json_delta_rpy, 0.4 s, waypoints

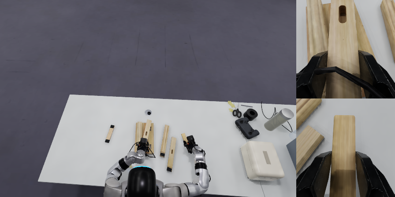R 353 -294 61, 70 23 -68, 31 -95 0, 28. L 328 -3 85, 77 -15 -62, -19 -98 0, 34. Camera -97 -5 1207, 57 -1 -82, 2 -100 3

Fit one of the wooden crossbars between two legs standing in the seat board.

{"right": {"position": {"x": 8.1, "y": 45.6, "z": 49.0}, "rotation": {"roll": 1.5, "pitch": -16.2, "yaw": 4.5}, "grip": 0.00}, "left": {"position": {"x": -0.2, "y": 9.7, "z": 15.4}, "rotation": {"roll": -3.2, "pitch": -5.0, "yaw": -13.1}, "grip": 0.00}}
